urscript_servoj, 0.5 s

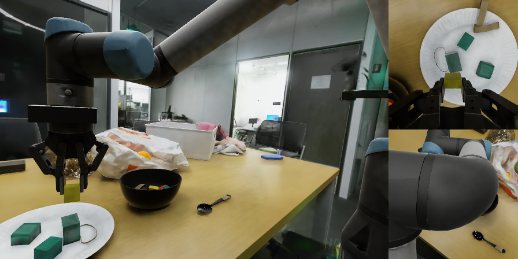R joints -157 -65 98 -123 -90 -132, 510 357 106, 0 0 -100, 43 90 0, 24. Camera 95 492 276, 62 -77 -12, -77 -63 7
servoj([-2.7479, -1.1359, 1.7081, -2.1399, -1.5721, -2.3081])
rq_move(182)

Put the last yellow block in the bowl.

servoj([-2.9694, -1.2851, 1.8821, -2.1656, -1.5713, -1.8039])
rq_move(254)
